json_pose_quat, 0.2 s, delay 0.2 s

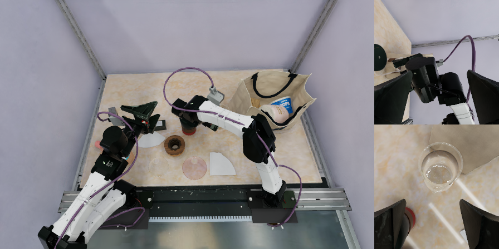R 341 -63 145, 62 -52 -58, -65 -76 -2, 86. L 258 163 325, 94 -34 3, -6 -8 100, 87. Camera -172 16 942, 51 4 -86, 0 -100 -4
{"right": {"position": [0.341, -0.063, 0.145], "rotation": [0.150, 0.834, -0.311, 0.430], "gripper": 0.086}, "left": {"position": [0.258, 0.163, 0.325], "rotation": [0.568, 0.589, 0.373, 0.437], "gripper": 0.087}}

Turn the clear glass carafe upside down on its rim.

{"right": {"position": [0.338, -0.072, 0.147], "rotation": [0.163, 0.835, -0.304, 0.429], "gripper": 0.087}}
